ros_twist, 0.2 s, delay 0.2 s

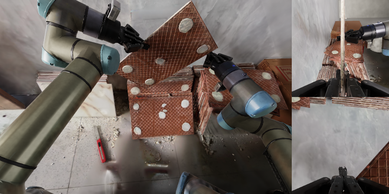R 586 -293 460, 98 16 -15, -16 99 1, 0. L 561 -10 522, 6 -87 -49, -100 -5 -3, 9. Camera 126 26 858, 52 -6 -85, -6 -100 3

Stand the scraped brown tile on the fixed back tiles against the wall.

right_twist: {linear: {x: 0.015, y: -0.004, z: 0.058}, angular: {x: 0.00, y: -0.03, z: 0.01}}
right_gripper: {position: 0.000}
left_twist: {linear: {x: 0.009, y: -0.002, z: 0.009}, angular: {x: -0.19, y: -0.02, z: 0.04}}
left_gripper: {position: 0.000}
